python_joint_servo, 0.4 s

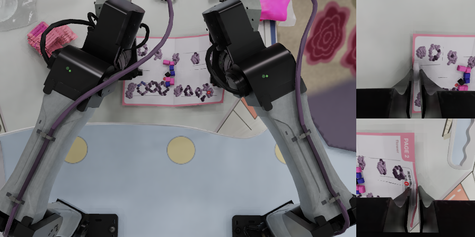R joints 28 90 108 -80 9 27, 287 -89 27, 49 9 -87, 1 -100 -10, 9. L joints -27 88 103 -72 -12 -26, 308 94 23, 57 -6 -82, 1 -100 8, 9. Camera -9 -9 865, 24 0 -97, 1 -100 0
right.servo_j([0.489, 1.567, 1.892, -1.398, 0.153, 0.464])
right.gripper.move(0.009)
left.servo_j([-0.476, 1.532, 1.804, -1.263, -0.202, -0.446])
left.gripper.move(0.009)

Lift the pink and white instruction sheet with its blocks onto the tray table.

right.servo_j([0.486, 1.567, 1.888, -1.394, 0.153, 0.463])
right.gripper.move(0.005)
left.servo_j([-0.476, 1.532, 1.804, -1.260, -0.202, -0.445])
left.gripper.move(0.004)
